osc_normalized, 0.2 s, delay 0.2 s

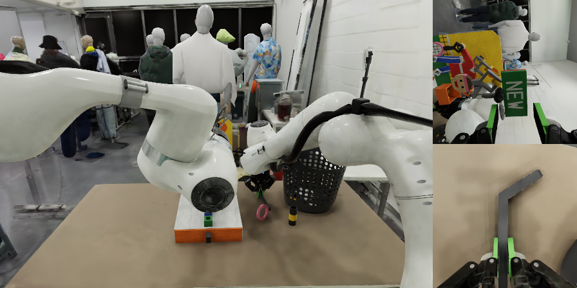R 691 -180 19, 23 -5 -97, 14 -99 8, 13. L 390 6 403, 100 4 0, 0 0 100, 47. Camera -309 -14 611, 94 1 -34, 1 -100 -2

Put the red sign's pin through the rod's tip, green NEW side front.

[0.000, 0.000, 0.000, 0.000, 0.000, 0.000, 1.00, -0.057, 0.092, -0.039, -0.289, 0.009, 0.077, -0.14]
